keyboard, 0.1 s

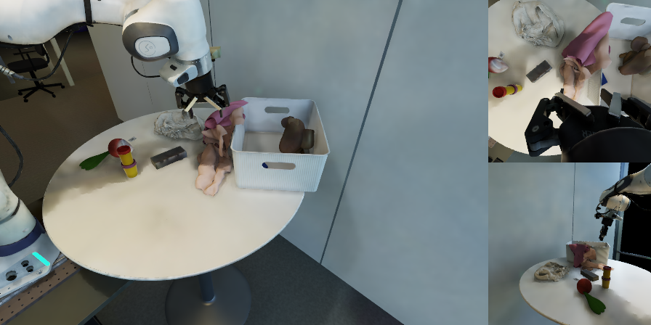R -115 385 724, 6 96 27, 100 -6 -2, 87. Camera 612, 0 62 79, 100 0 0

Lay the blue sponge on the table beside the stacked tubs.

> d15 e3
